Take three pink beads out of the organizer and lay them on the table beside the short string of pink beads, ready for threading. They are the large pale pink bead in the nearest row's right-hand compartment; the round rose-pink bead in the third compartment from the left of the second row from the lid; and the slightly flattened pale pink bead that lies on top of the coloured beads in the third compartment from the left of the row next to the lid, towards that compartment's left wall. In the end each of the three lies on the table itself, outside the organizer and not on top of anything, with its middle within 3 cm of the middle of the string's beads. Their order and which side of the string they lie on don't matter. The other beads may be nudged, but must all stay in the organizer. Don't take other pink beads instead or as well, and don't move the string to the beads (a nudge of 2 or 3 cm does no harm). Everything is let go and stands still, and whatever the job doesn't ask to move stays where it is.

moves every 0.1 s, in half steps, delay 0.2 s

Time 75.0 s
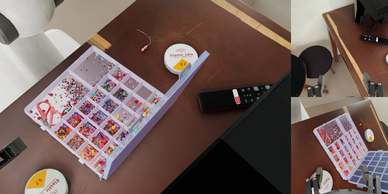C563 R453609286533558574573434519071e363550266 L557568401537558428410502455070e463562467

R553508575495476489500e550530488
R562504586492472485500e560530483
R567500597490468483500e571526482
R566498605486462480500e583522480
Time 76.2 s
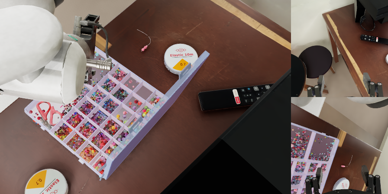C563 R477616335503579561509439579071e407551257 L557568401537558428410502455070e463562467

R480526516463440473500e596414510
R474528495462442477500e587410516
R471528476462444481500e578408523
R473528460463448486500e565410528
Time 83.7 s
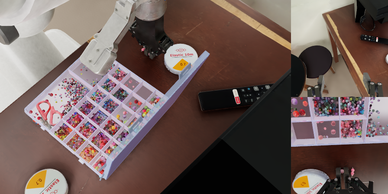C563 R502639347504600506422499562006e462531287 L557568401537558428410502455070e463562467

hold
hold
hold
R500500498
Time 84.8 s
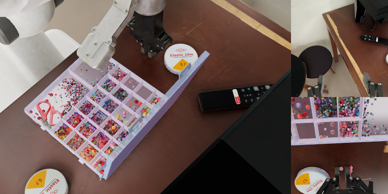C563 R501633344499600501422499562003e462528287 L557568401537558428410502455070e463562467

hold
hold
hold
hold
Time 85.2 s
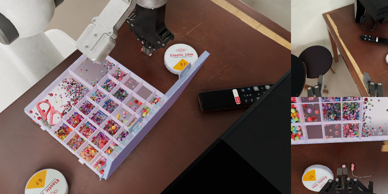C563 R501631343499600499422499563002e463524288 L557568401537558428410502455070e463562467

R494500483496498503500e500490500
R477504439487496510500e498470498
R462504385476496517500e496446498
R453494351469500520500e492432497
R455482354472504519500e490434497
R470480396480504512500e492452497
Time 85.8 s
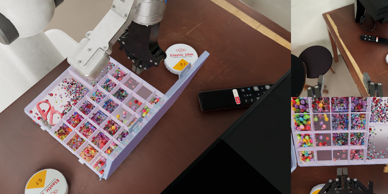C563 R495632329489599489421498561002e462519288 L557568401537558428410502455070e463562467

R488488452491502505500e496478500
R497496488
hold
hold
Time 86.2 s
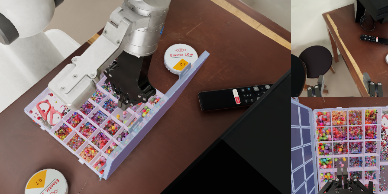C563 R490629312482596478422499562002e461511288 L557568401537558428410502455070e463562467

hold
R498502498
R500504498
R500506498
R500508500
R498508502
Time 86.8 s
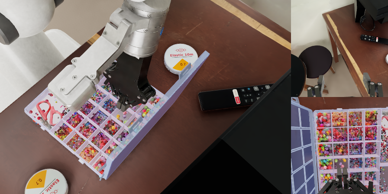C563 R490629312482596478422500562002e461511288 L557568401537558428410502455070e463562467

R500508502
R500508502
R500508502
R500508502
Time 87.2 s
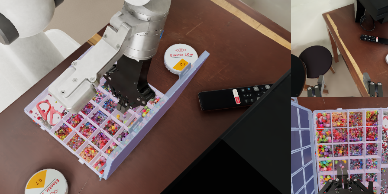C563 R490631312481596478422499563002e461512288 L557568401537558428410502455070e463562467

R502508502e499516494
R502508502e499516494
R500508502
R500506500
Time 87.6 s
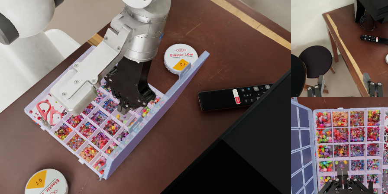C563 R490632312481596478422499562002e462514287 L557568401537558428410502455070e463562467

R500506500
R500508500
R500508500
R500508500
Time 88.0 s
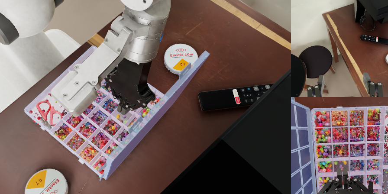C563 R490633312481596478422499562002e462515287 L557568401537558428410502455070e463562467

R500506500
R500506502
R500508502
R500508502
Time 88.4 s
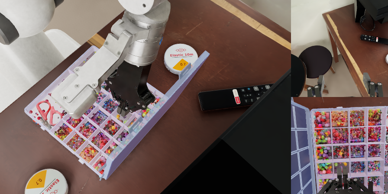C563 R490634312481596478422499563002e462516287 L557568401537558428410502455070e463562467

R500508502
R502508502
R502508502
R500508502e498516496
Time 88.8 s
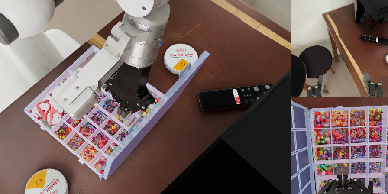C563 R490635312481596478422499563002e462517287 L557568401537558428410502455070e463562467

R500506502e499514494
R498506504500500500509
R498506502500500500509
R498504504500500500507
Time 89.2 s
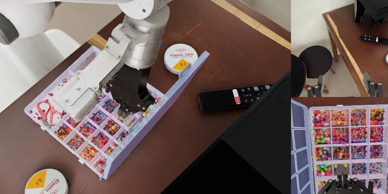C563 R490636312482596478422500562003e462518287 L557568401537558428410502455070e463562467

R500504502
R500506502
R500506502
R498506502
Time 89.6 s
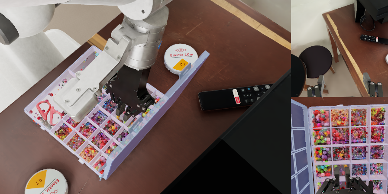C563 R490637312482596477422500562010e462519287 L557568401537558428410502455070e463562467

R500506502
R500506502
R500506502
R500506504
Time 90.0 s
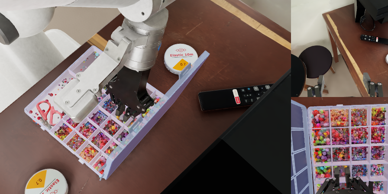C563 R490638312482596477422500562010e462520287 L557568401537558428410502455070e463562467

R500504504
hold
hold
hold
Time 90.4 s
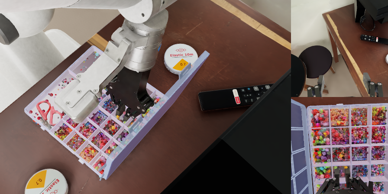C563 R490638312482596477422500562010e462520287 L557568401537558428410502455070e463562467

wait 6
R500502502500500500495
R500502502500500500495
R500502502502500500495
R500500500502502500495
R500500500500502500495
R500500500500500500495
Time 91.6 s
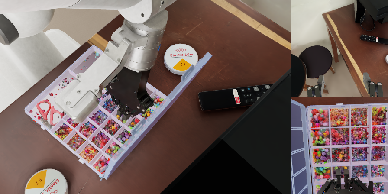C563 R490639312482596477422500562005e462521287 L557568401537558428410502455070e463562467

R500494500500500500508
R500488500
R502474498
R503464494
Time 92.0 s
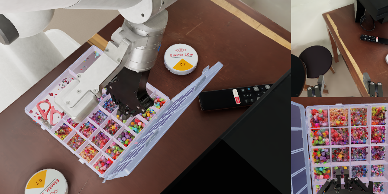C563 R489638313482596478422499562005e462520286 L557568401537558428410502455070e463562467

R504460502507500495500
R505460513516500488500
R505474507511502491500
R502488496
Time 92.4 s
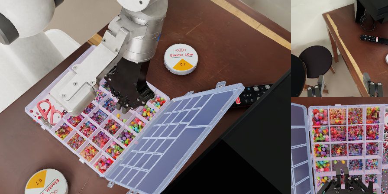C563 R490631315485597483421499562005e460516284 L557568401537558428410502455070e463562467

R500496496
hold
R500498496
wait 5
R498504496494500503500
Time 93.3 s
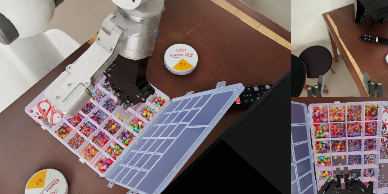C563 R490630314486598485422499563006e458514282 L557568401537558428410502455070e463562467

R497510492489500507500
R499514492489498509500
R499510494493498507500
R500510496
R500512498
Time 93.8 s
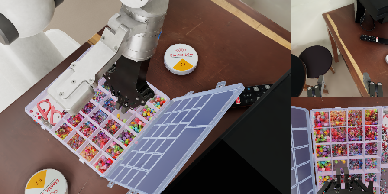C563 R490632313482596479422499562006e460515285 L557568401537558428410502455070e463562467

R500514498
R502514498
R502512498
R500510500
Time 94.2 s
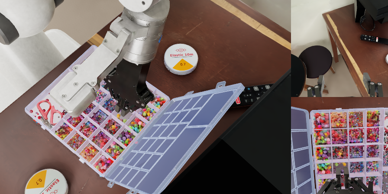C563 R489633312481596478422499562006e461516286 L557568401537558428410502455070e463562467

R500510500
R502510500
R502508500
R502508500
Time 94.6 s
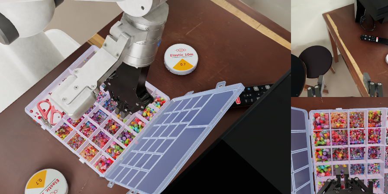C563 R489635312481596478422499562006e461518286 L557568401537558428410502455070e463562467

R502508500
R502508500
R502508500
R504508500
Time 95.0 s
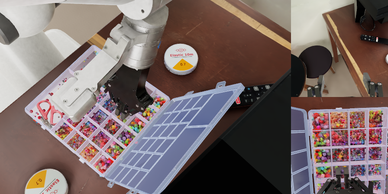C563 R489636312481596478422499562006e461518286 L557568401537558428410502455070e463562467

R504508500
R502508500
R502510500
R502508500
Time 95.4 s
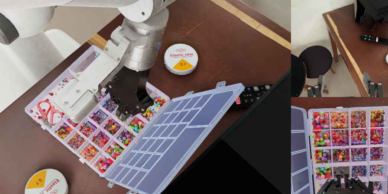C563 R489637312481596478422499562006e462519286 L557568401537558428410502455070e463562467

R500504502
R502502502
R502502502498500500514
R502502502498500500505
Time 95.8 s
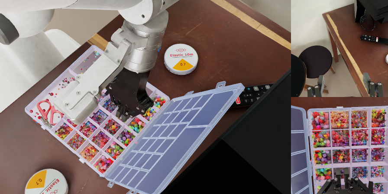C563 R489638311481596478422499562006e462520286 L557568401537558428410502455070e463562467

R502502500
hold
hold
hold
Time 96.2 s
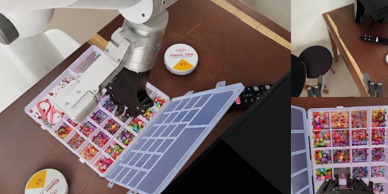C563 R489638312481596477422500562011e462520287 L557568401537558428410502455070e463562467

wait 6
R500502502
R500504502
hold
hold
hold
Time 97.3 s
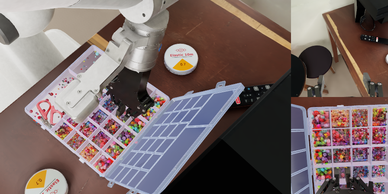C563 R490638312481596477422500562010e462520287 L557568401537558428410502455070e463562467

hold
R498500502502500500495
R498500502502500500495
R498500502500500500495
R498500498500500500495
R498500500500500500495
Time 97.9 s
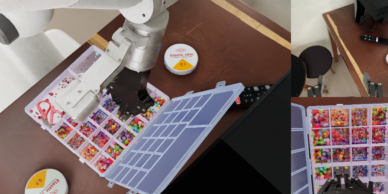C563 R490639312482596477422500562005e462520287 L557568401537558428410502455070e463562467

R500500500500500500495
R500500500500500500508
R500494500
R500488500
R502474498
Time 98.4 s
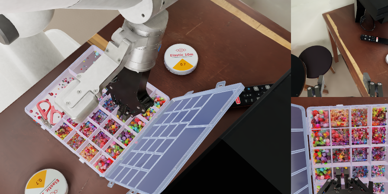C563 R489638312481596477422500562005e462520287 L557568401537558428410502455070e463562467

R504464498
R507460507507500493500
R508462515516500486500
R505476509511500489500
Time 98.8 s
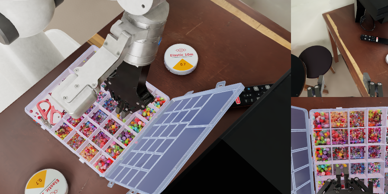C563 R490633313483596479422499562005e460517285 L557568401537558428410502455070e463562467

R502490498
hold
Re503492506
Re503492506
